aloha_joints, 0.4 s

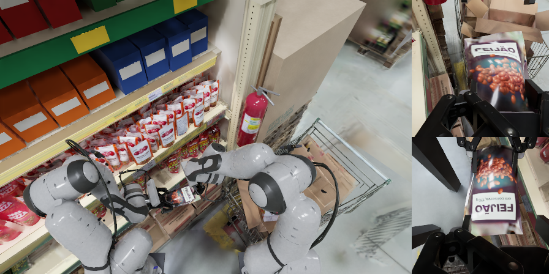R joints -4 21 37 -137 31 155 70, 391 58 -43, -16 40 -90, 93 38 0, 89. L joints 49 33 -37 -154 -97 141 3, 350 147 -109, 31 -79 -53, -93 -36 1, 70. Camera -93 -9 1133, 57 -1 -82, -1 -100 1
[0.864, 0.574, -0.642, -2.692, -1.697, 2.457, 0.051, 0.78, -0.064, 0.366, 0.642, -2.395, 0.538, 2.704, 1.214, 1.00]

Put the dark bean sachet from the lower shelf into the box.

[0.857, 0.541, -0.700, -2.691, -1.740, 2.427, 0.021, 0.33, -0.064, 0.366, 0.642, -2.395, 0.538, 2.704, 1.214, 1.00]
